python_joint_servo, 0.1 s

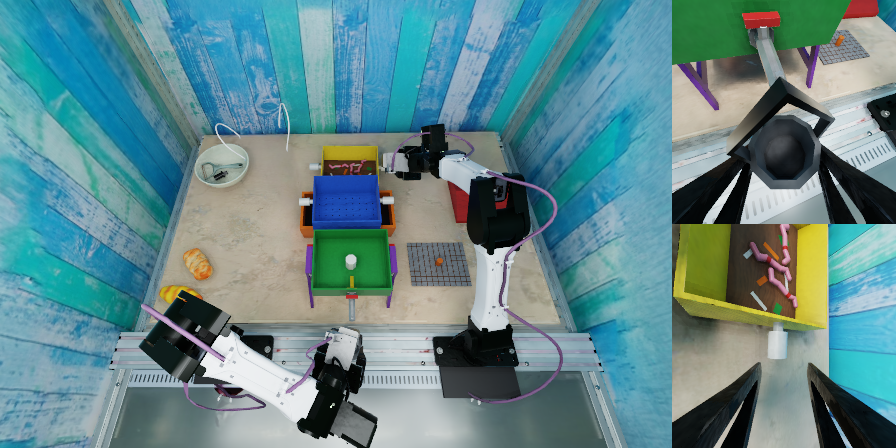R joints 9 129 96 -14 -24 -83, 560 -146 71, 54 50 -68, 78 1 62, 43. L joints -117 95 56 -54 -48 -102, -3 13 92, 68 -30 -67, -31 -95 11, 60. Camera -108 22 852, 49 3 -87, 1 -100 -2
right.servo_j([0.157, 2.260, 1.675, -0.251, -0.418, -1.444])
right.gripper.move(0.043)
left.servo_j([-2.033, 1.663, 0.982, -0.940, -0.843, -1.784])
left.gripper.move(0.060)

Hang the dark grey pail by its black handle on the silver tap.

right.gripper.move(0.044)
left.servo_j([-2.012, 1.678, 0.981, -0.904, -0.833, -1.726])
left.gripper.move(0.019)
